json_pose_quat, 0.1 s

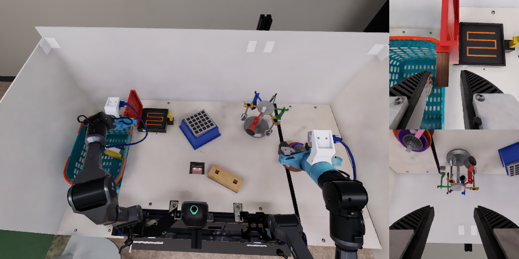R 208 -285 483, 78 -2 -63, 1 100 -2, 63. L 387 368 306, 55 -1 -84, 1 -100 2, 41. Camera -89 29 1077, 50 3 -86, 4 -100 -1
{"right": {"position": [0.208, -0.285, 0.483], "rotation": [0.429, 0.000, 0.903, -0.009], "gripper": 0.063}, "left": {"position": [0.387, 0.368, 0.306], "rotation": [0.008, 0.958, 0.007, 0.286], "gripper": 0.041}}

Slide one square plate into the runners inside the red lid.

{"right": {"rotation": [0.430, -0.001, 0.903, -0.009], "gripper": 0.064}, "left": {"position": [0.383, 0.370, 0.322], "rotation": [-0.001, 0.954, 0.000, 0.298], "gripper": 0.042}}
